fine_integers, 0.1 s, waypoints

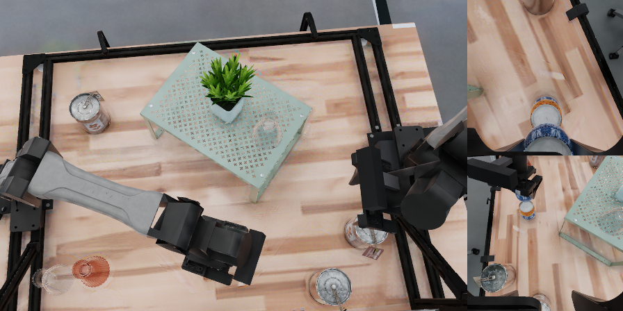R -118 -257 250, 3 65 -76, 100 -5 -1, 74. L -173 32 122, -13 -29 -95, -92 38 1, 60. Camera -267 -17 993, 32 -2 -95, -5 -100 0
-11832,-25692,25041,-18642,-17662,-6797,7400,-17277,3166,12207,15910,-23770,2508,5962

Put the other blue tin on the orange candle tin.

-11722,-25753,24989,-18675,-17684,-6811,7400,-17805,1655,9424,15889,-23806,2387,5488
